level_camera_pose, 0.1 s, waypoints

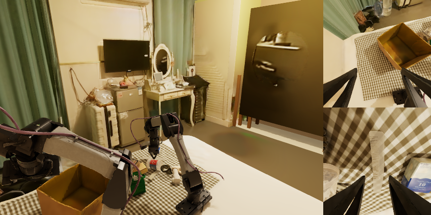R -50 738 1159, 2 100 -2, 6 2 100, 48. L -414 410 531, -40 76 51, 86 13 49, 90. Camera 772, 0 32 95, 100 0 0
R488685540502600498506502600048 L397603383460576551586513549090

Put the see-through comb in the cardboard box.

R488689540501600499509500600048 L397602383459576550586514549090
